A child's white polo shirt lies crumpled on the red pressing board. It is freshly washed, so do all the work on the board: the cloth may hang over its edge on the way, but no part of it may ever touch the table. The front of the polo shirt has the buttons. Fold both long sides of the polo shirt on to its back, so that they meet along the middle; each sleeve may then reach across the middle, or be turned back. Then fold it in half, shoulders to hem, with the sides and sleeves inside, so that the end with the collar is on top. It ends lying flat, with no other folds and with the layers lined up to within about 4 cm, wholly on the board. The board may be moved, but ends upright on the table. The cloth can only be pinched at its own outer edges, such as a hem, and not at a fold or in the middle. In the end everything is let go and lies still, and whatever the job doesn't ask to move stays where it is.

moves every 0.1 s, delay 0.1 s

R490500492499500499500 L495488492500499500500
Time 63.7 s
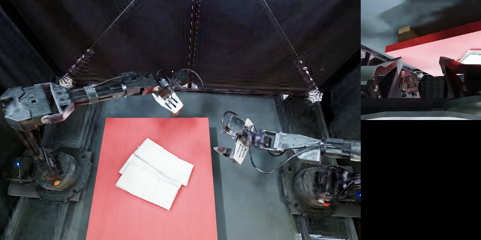C564 R532684318436570531458501409061 L490692357525595519431504572061

R481500485499499498500 L490478484500497501500
R475497481500498498500 L490468481
R469493478501497498484 L489473475501498499488
R465491477500498497484 L487482473501497499488
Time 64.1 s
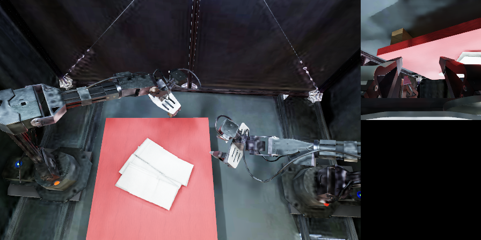C564 R525685312440574529457501410051 L485686350522596520428503569053

R465491476500498497490 L487487473501497500493
R465490475499499498484 L486489473501497500488
R464489474499499498485 L485491472501497500488
R464488474499499498491 L485492472502497500493
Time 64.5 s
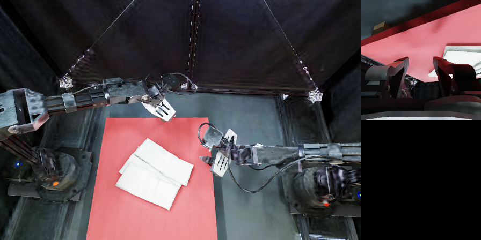C564 R513684305443578528459502409032 L479684341521595521424502565039

R463490473499499498488 L485493471501497500491
R462490472498499498489 L484495471501498500492
R464490473498499498494 L484496472501498500495
R464493473498499498500 L484498472501497501500
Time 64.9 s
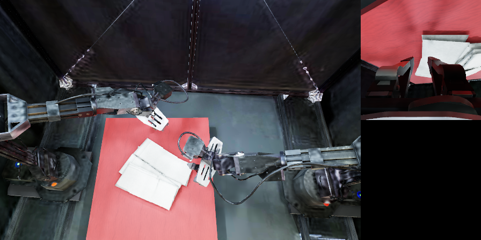C564 R503684297447580526459502409021 L474683333519595523421501562031

R464494473498499498500 L485500472501497501500
R466495474 L486502474501498501500
R476493481 L491501483
R479492484499499501500 L492502486501499500500
